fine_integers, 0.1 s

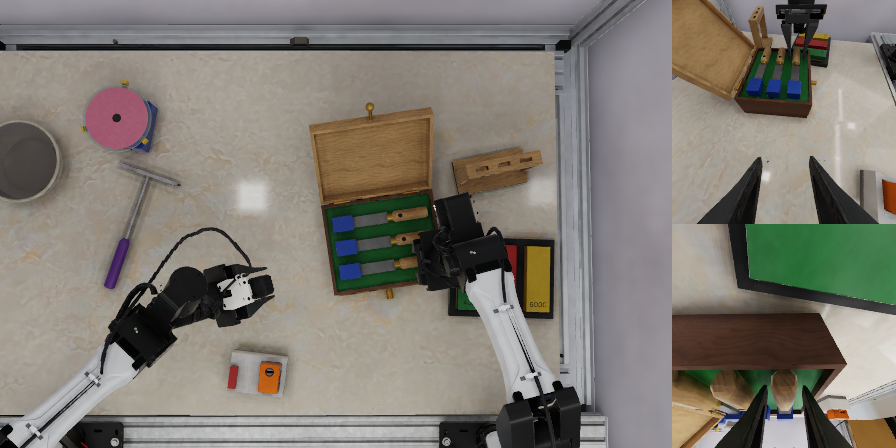R 341 -255 74, -5 31 -95, -99 -15 0, 35. L 302 23 128, 22 -79 -57, -96 -27 -1, 47. Camera 355 -94 1230, 5 -1 -100, 0 -100 1
34069,-25461,7382,-22129,19018,3557,3504,30185,2294,12794,18929,-14429,9938,4658

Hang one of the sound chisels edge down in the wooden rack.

34069,-25461,7382,-22129,19018,3557,0,30185,2292,12796,18928,-14429,9938,4778
